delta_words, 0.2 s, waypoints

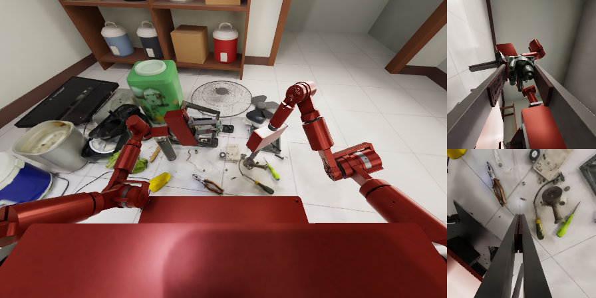R 132 529 346, -25 97 -7, 75 24 61, 0. L -33 396 395, 98 -20 -6, -20 -98 1, 38. Base. Camera 780, 0 81 59, 100 0 0

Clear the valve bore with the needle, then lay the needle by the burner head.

R right 12 down 30 away 2 tipaway 2 ccw 5 tipright 3 close 1 L right 0 tipaway 0 close 38 B500500500
